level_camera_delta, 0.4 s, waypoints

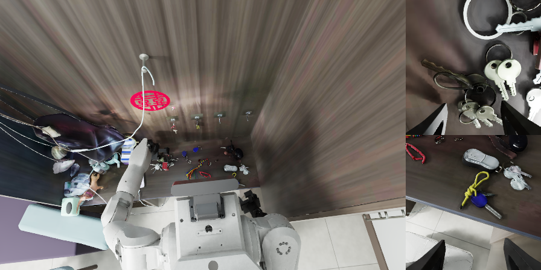R 221 1420 196, -30 66 68, 92 0 40, 59. L -327 1503 472, 7 100 0, -2 0 -100, 54. Camera 1520, -1 93 38, 100 1 0

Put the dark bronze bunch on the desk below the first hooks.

R500500500500500500501 L499509500500500500499
